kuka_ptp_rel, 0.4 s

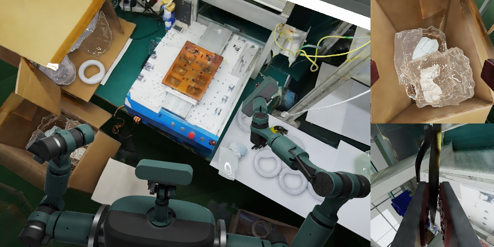R joints 82 79 114 89 69 -31 38, 616 -309 285, 73 -12 -68, -55 49 -68, 7. L joints -99 109 148 -146 57 30 93, 314 584 106, 34 55 -76, 85 -53 1, 86. Camera 132 -67 1275, 28 4 -96, 13 -99 0

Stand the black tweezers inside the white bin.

R: PTP_REL {A1 -2.39, A2 -5.42, A3 5.12, A4 -7.27, A5 14.66, A6 -3.78, A7 16.01}
R: GRIP(0.0)
L: GRIP(85.2)
